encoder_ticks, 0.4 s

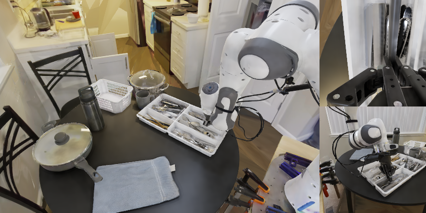R joints 18 44 -33 -134 -15 179 6, 480 -212 36, 4 -40 -92, -7 91 -40, 10. Camera 198 559 785, 51 -58 -63, -76 -65 -1
2248,2552,1675,526,1875,4080,2112,10

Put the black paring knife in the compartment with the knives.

2240,2579,1677,559,1877,4094,2122,2
